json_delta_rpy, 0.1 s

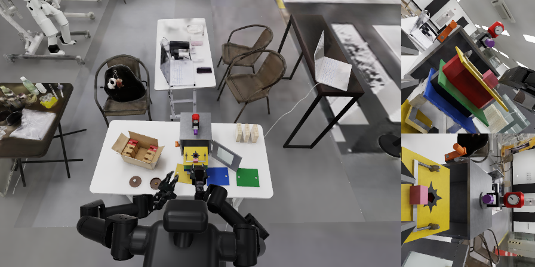R 439 -24 215, 92 11 -37, 12 -99 0, 47. L 415 120 123, 93 -37 -3, -30 -70 -65, 31. Camera -106 -48 1380, 56 2 -83, 6 -100 2

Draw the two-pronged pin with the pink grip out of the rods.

{"right": {"position": {"x": 0.8, "y": 1.4, "z": 0.4}, "rotation": {"roll": 0.0, "pitch": 0.1, "yaw": -0.4}, "grip": 0.45}, "left": {"position": {"x": 0.2, "y": 2.5, "z": 0.4}, "rotation": {"roll": 0.4, "pitch": -0.4, "yaw": -0.4}, "grip": 0.28}}
